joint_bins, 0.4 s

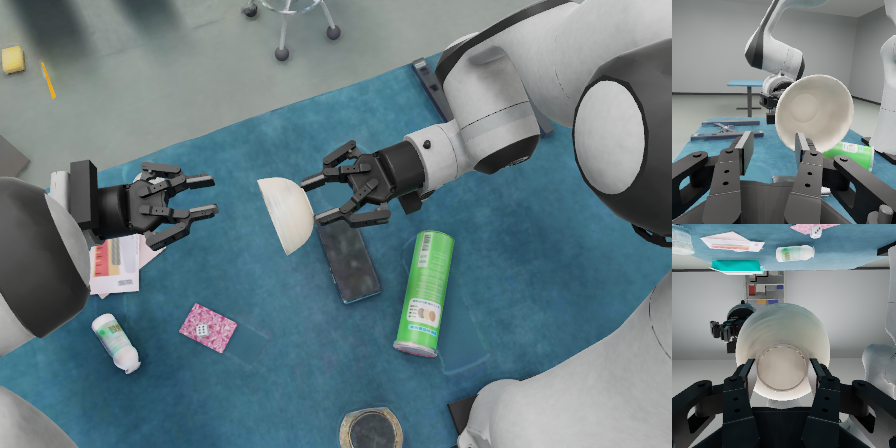R joints -12 18 4 -143 77 87 -25, 382 -47 201, -10 100 0, -100 -10 1, 46. L joints -10 29 26 -129 -77 72 114, 439 112 197, -10 -99 0, -99 10 0, 38. Camera 83 17 891, 35 -11 -93, -29 -96 0

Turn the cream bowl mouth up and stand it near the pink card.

127 128 129 128 128 128 128 17 128 128 128 128 128 128 128 113
